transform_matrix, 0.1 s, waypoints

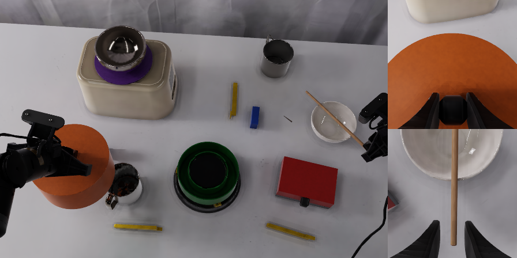R 421 -390 100, 18 16 -97, 67 -74 0, 23. L 303 289 210, 50 -12 -86, -22 -98 1, 24. Camera 5 6 981, 43 3 -90, 7 -100 0
right matrix: 0.717 0.674 0.178 0.421 0.655 -0.738 0.160 -0.390 0.240 0.002 -0.971 0.100; gripper: 0.023
left matrix: 0.836 -0.220 0.502 0.303 -0.185 -0.976 -0.119 0.289 0.516 0.007 -0.856 0.210; gripper: 0.024

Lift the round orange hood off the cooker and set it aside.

right matrix: 0.722 0.669 0.178 0.421 0.649 -0.744 0.160 -0.390 0.240 0.000 -0.971 0.100; gripper: 0.024
left matrix: 0.826 -0.184 0.533 0.304 -0.154 -0.983 -0.100 0.336 0.543 0.000 -0.840 0.198; gripper: 0.000
